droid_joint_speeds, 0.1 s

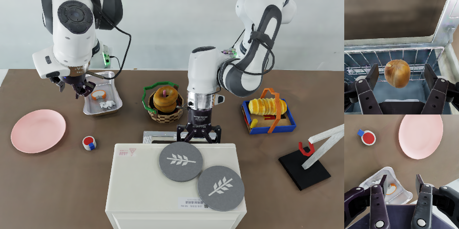R joints 19 3 -3 -101 -15 87 35, 499 -327 250, -21 -32 -92, -25 -90 36, 47. L joints -16 20 -18 -112 56 156 108, 638 76 95, 58 -1 -81, 6 100 3, 76. Camera 1059 -40 887, -59 4 -80, 2 100 3

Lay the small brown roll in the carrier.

[0.00, 0.00, 0.00, 0.00, 0.00, 0.00, 0.00, 0.46, 0.00, -0.02, 0.00, -0.02, 0.00, 0.00, -0.01, 0.60]
